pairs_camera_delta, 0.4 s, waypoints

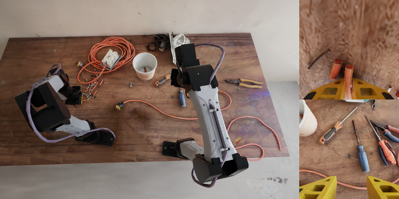R 136 -86 643, 8 -11 99, 99 14 -6, 33. L -402 6 866, 1 35 94, -2 -94 35, 7. Camera 826, 0 -35 -94

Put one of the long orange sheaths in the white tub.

R: position x=+0 y=+0 z=+0 rotation rx=+0.0 ry=-0.1 rz=+0.1 grip=+1 | L: position x=-2 y=-12 z=-18 rotation rx=+1.4 ry=-0.9 rz=+0.3 grip=-7
